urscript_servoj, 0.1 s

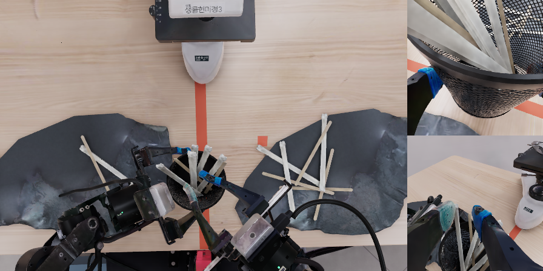R joints -24 20 -19 113 12 17 -2, 242 2 229, 71 68 -16, 67 -73 -13, 19. L joints -18 -36 67 68 -19 -22 -26, 237 6 84, 32 -88 -35, -94 -34 0, 85. Camera 299 -10 706, 1 0 -100, -4 -100 0
servoj([-0.4236, 0.3454, -0.3399, 1.9653, 0.2094, 0.2976, -0.0373]) # right
rq_move(201) # right
servoj([-0.3177, -0.6223, 1.1689, 1.1881, -0.3230, -0.3786, -0.4455]) # left
rq_move(21) # left

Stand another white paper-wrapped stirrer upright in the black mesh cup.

servoj([-0.4414, 0.3389, -0.3322, 2.0261, 0.2265, 0.2654, -0.1543]) # right
rq_move(134) # left
